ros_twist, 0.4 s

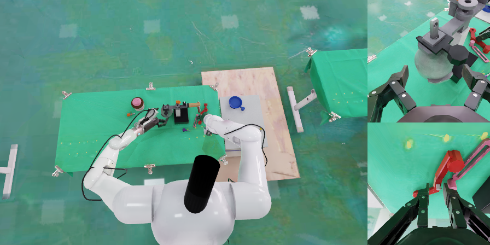R 541 -126 34, 44 7 -90, -8 100 4, 25. L 525 146 155, 62 -55 -55, -68 -74 -2, 93. Camera 55 30 1415, 30 -1 -95, -3 -100 0

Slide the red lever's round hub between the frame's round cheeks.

right_twist: {linear: {x: 0.013, y: 0.001, z: -0.025}, angular: {x: -0.02, y: 0.02, z: 0.02}}
right_gripper: {position: 0.024}
left_twist: {linear: {x: 0.000, y: 0.000, z: 0.000}, angular: {x: 0.00, y: 0.00, z: 0.00}}
left_gripper: {position: 0.093}
